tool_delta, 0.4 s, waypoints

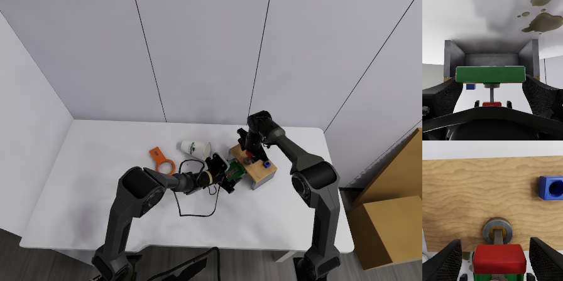R 163 844 512, 1 100 4, 54 3 -84, 60. L 94 892 465, 72 50 48, -55 -1 83, 86. Camera 977, 1 83 56, 100 -1 0

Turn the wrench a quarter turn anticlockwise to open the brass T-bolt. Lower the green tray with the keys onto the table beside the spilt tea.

R500500500501500500495 L502499500500499501497
